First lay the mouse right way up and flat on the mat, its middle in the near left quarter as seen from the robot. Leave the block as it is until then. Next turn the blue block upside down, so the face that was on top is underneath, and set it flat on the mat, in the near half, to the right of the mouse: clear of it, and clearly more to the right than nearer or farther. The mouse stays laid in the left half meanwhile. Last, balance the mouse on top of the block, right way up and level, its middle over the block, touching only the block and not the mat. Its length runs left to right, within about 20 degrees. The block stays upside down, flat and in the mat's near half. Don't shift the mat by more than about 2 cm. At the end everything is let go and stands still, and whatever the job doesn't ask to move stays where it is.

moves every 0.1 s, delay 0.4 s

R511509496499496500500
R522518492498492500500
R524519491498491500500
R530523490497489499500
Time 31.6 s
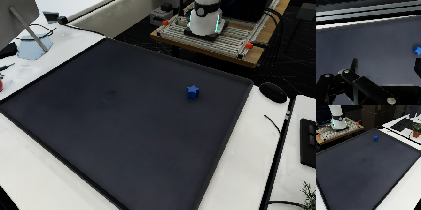C549 R492517405509597523576508436087e557452487

R534524490496488499500
R538527490495487499500
R531521493495489499500
R532521493495489499500
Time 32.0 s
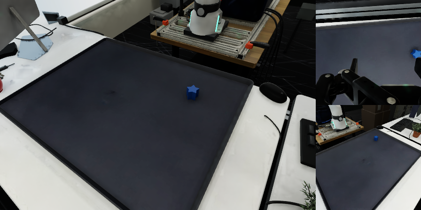C549 R497522402508597525581509442087e558452488

R533522492494488499500
R537526490494487499500
R531521493495490499500
R532522493495489499495
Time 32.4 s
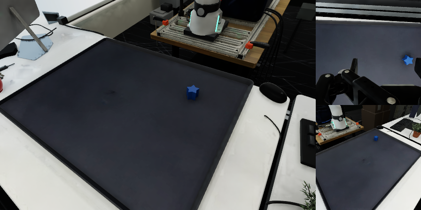C549 R506530399505597524587507451087e559452489

R533522492495488498495
R536525490494487498500
R530520492495490498500
R531521492495489499500
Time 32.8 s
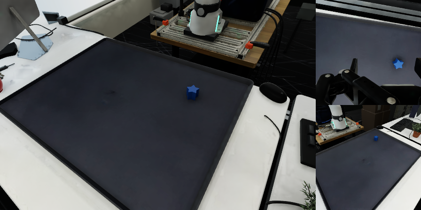C549 R515537396503597523592506461086e561452491

R532522491495488498500
R536525489494487498500
R530519492495490498500
R531521492496489498500
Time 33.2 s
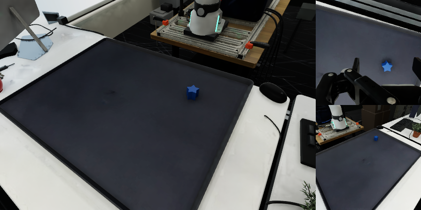C549 R524545393502598521596504472082e561453492

R532522490495488498500
R536526487495487498500
R529522490496490498500
R530523489497489498500
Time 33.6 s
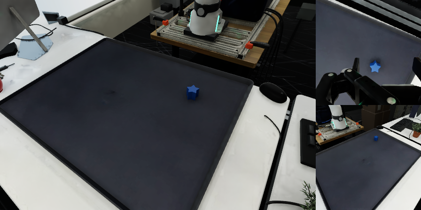C549 R533551390501598519598503481082e562453492

R531525487496488497500
R535528485496487497500
R529523488497490497500
R531524488497489498495
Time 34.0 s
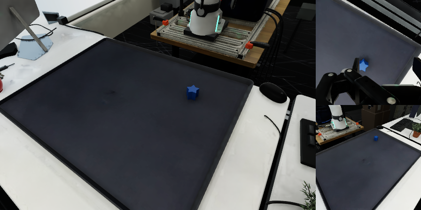C549 R541558388499599516600502493082e562453491

R532525486497488497495
R536528485496487497500
R530523488497490497500
R531524488497489497500
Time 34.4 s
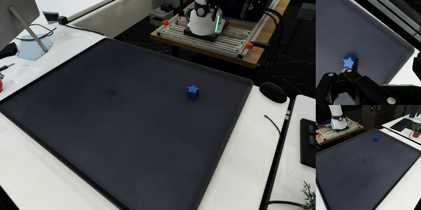C549 R551566384498599513600501505081e561452488

R532525486497488497500
R536528485497487497500
R530523488498490497500
R530525487498489498500
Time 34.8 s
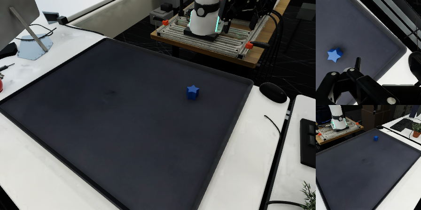C549 R560573381497599511599501517077e560452482

R531526486497488498500
R534528483497487498500
R527523486497489499500
R527524485498488499500
